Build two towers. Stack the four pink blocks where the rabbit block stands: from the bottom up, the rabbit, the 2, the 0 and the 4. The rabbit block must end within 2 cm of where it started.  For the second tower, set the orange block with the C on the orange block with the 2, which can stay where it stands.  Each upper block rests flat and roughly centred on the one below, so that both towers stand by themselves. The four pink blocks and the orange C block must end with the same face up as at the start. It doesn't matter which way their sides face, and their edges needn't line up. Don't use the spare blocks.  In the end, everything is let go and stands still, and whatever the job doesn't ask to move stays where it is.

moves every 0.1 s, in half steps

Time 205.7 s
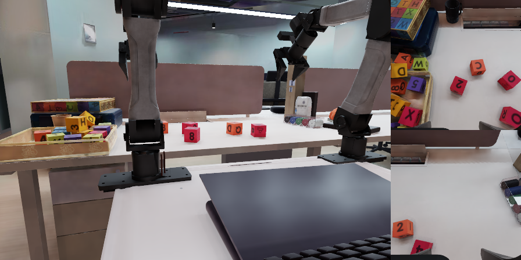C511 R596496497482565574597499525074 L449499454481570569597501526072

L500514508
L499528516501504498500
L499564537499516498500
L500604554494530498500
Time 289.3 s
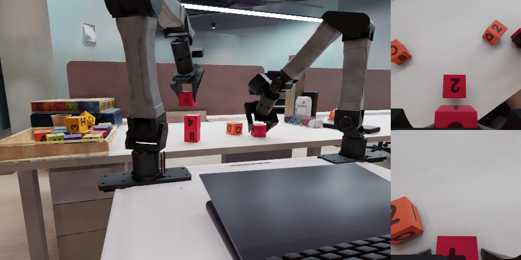C511 R568551490496564577600499506074 L493518452516582554596500471046

hold
hold
hold
hold
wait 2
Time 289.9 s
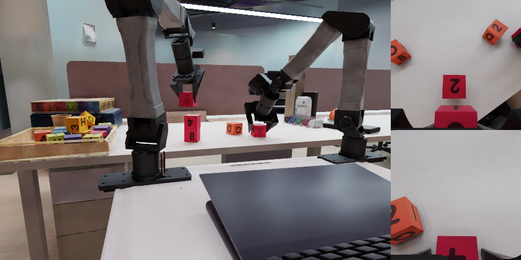C511 R568551490496564577600499506074 L493518452516583554596500471046

hold
L500478506
L502458513
L504446522
L505436526
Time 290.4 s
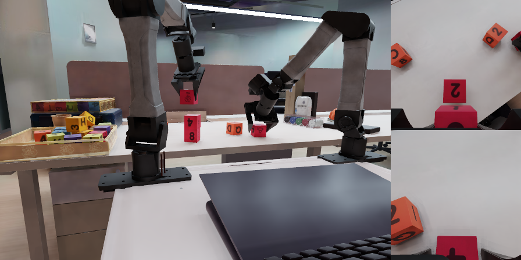C511 R568551490496564577600499506074 L493515455516582554596500471046

L504476520
L502518513
L501534504
L501532504
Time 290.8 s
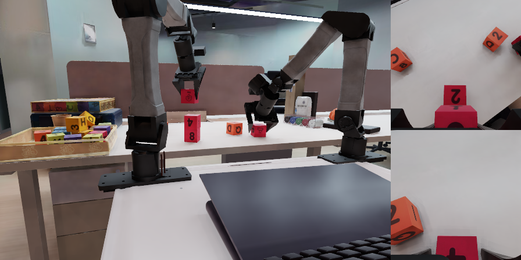C511 R568551490496564577600499506074 L494517457515583553596500471046

L501514504
L500500508
L500494508
L501496504
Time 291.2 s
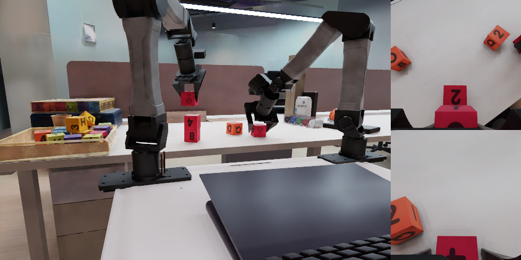C511 R568551490496564577600499506074 L494518458516583553596500472046

L499496502
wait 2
L495466488504502499490
L491434474509502498490
L490426464509502498490
L489422459509502497490
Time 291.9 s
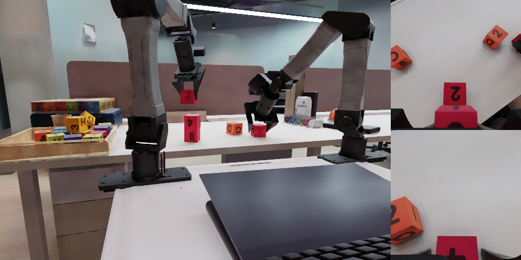C511 R568551490496564577600499506074 L494515456516583554596500472046

L491456468509502497490
L493500475507502498490
L494518479
L496520484
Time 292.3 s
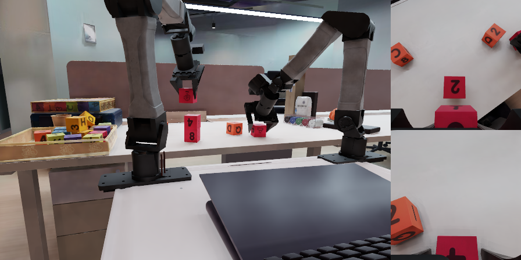C511 R568551490496564577600499506074 L493515452516582555596501472046

L500510500502502501490
L502512509500502500490
L502510507
L501510504
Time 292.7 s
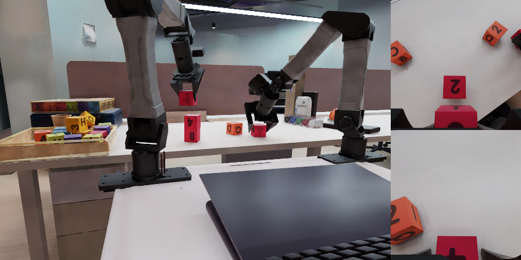C511 R568551490496564577600499506074 L493517452516582554596500472046

L500508500
hold
hold
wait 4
L500480506
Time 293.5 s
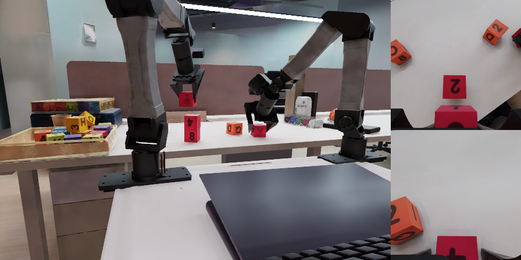C511 R568551490496564577600499506074 L493518452516583554596501471046

L502460513
L506448523
L506440527
L506478521
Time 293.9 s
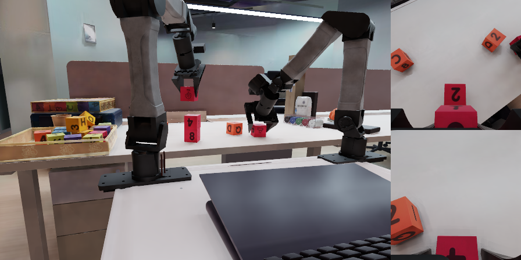C511 R568551490496564577600499506074 L494513457516582555596501471046

L504520514
L501536504
L501534504
L501518504
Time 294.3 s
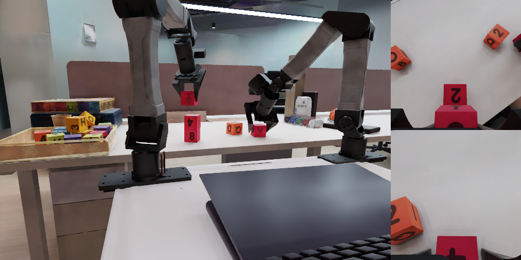C511 R568551490496564577600499506074 L494518457515584553596501471046

L502502507
L502496507
L501498504
hold
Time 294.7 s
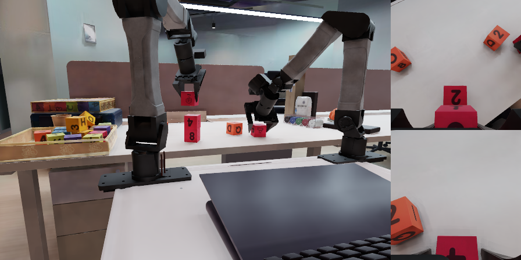C511 R568551490496564577600499506074 L494518458516583554596501471046

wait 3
L498466487504500499490
L494434473509500498490
L490428465507500498490
L489422461509500498490
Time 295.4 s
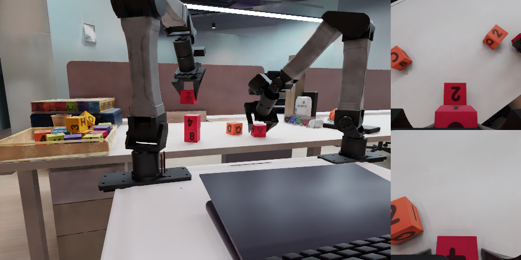C511 R568551490496564577600499506074 L493515456516583554596501471046

L490456470509500498490
L493498475507500498490
L494514479
L496514484
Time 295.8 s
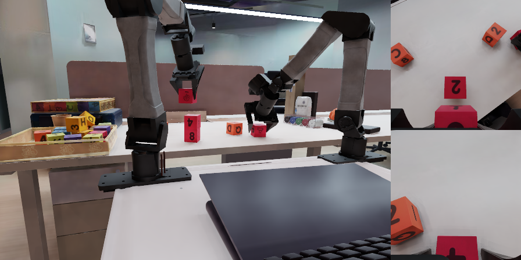C511 R568551490496564577600499506074 L492516452516583554596501471046

L500508500502500499490
L503512509500500500490
L502510507
L503506505
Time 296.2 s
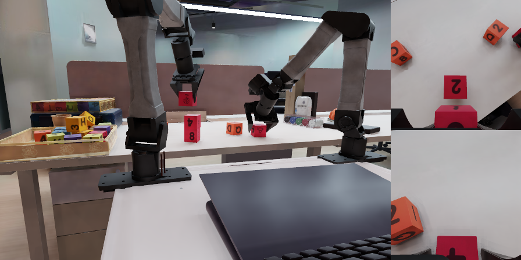C511 R568551490496564577600499506074 L492518453515583554596501471046

hold
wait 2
L502478507
L505458512
L509446519
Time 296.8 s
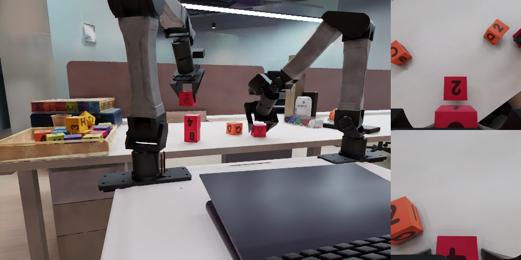C511 R568551490496564577600499506074 L493517454515583553596501471046

L508440521
L507480517
L507522511
L506538502
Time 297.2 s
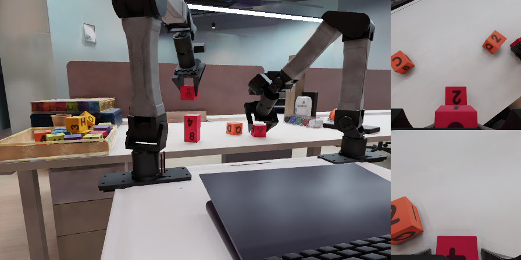C511 R568551490496564577600499506074 L494514458516582555596501471046

L504536501
L502518501
L503504505
L505498506
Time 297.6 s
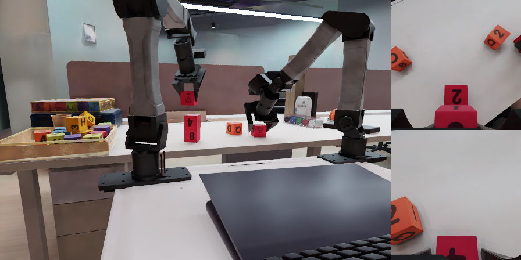C511 R568551490496564577600499506074 L494517458515583553596501471046

L504500501
hold
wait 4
L498468485505498497490
L494436471509500497490
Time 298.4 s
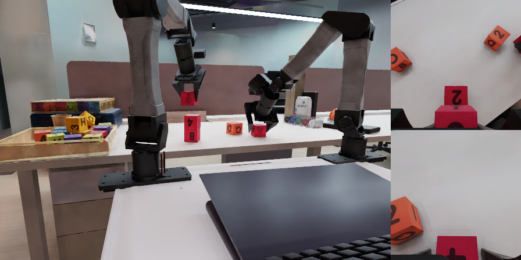C511 R568551490496564577600499506074 L494517458515583554596501471046

L493430462509500497490
L491430455507498496490
L494468465507500498490
L497506474
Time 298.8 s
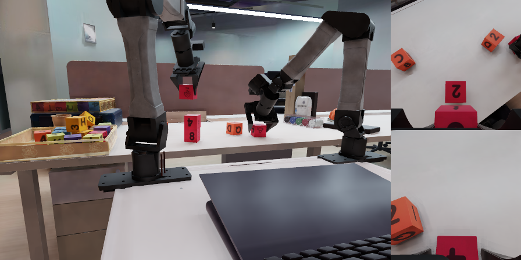C511 R568551490496564577600499506074 L493512454516581557596501471046

L498520479
L500516485
L502508501502500499490
L505510510501500498490
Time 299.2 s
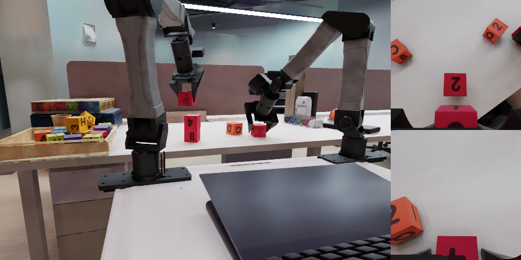C511 R568551490496564577600499506074 L492518451515583554596501471046

L504508507
L503506505
L503504503
hold
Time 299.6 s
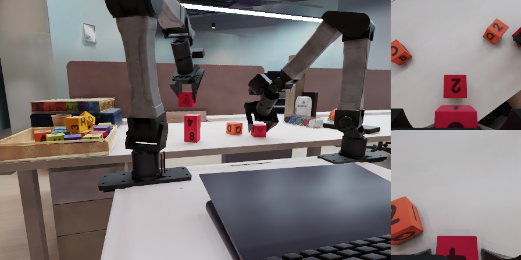C511 R568551490496564577600499506074 L492518452515583554596501471046

hold
L504482507
L506462514
L510448522
L511438524
